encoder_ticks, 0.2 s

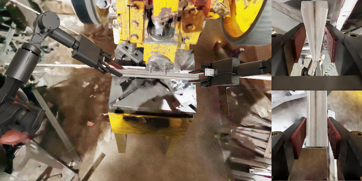R joints -82 53 96 -99 73 65 -71, 575 -225 68, 35 54 -77, 91 0 42, 30. L joints 31 94 -105 -53 -44 88 -114, 577 97 78, 0 -71 -70, 100 0 0, 28. Camera -16 -18 935, 50 4 -86, 7 -100 0
1110,2651,3136,921,2875,2793,1239,30,2401,3114,852,1449,1551,3052,755,28

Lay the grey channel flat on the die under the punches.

1110,2654,3135,926,2875,2788,1234,0,2403,3114,852,1450,1552,3048,758,1
